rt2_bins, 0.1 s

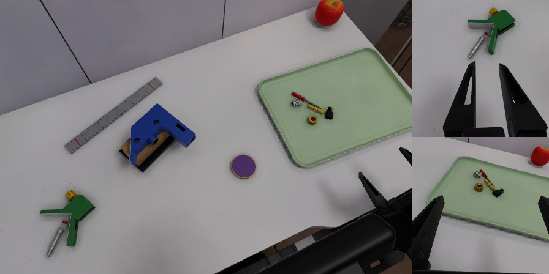R 128 -318 120, 100 7 -5, 8 -98 18, 94. L 156 333 141, 89 1 -46, -10 -97 -22, 22. Camera 91 90 687, 38 -17 -91, -40 -92 0

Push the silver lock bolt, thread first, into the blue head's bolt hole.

0 128 128 128 128 128 128 0 135 130 130 133 140 125 195
